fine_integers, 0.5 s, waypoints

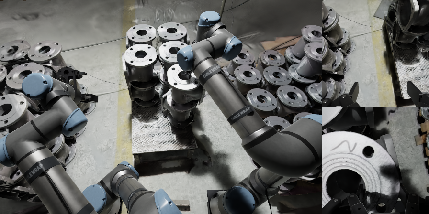R 532 -154 393, -1 0 -100, -12 -99 0, 67. L 370 356 423, 48 0 -88, -1 -100 -1, 88. Camera -99 9 1069, 56 2 -83, 1 -100 -1
53187,-15398,39280,-31330,1964,154,6679,36971,35609,42302,-30416,156,-7727,8751

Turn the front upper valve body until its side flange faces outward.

53650,-15617,39268,-31372,1222,147,8177,36930,35632,42285,-30409,204,-7758,8760
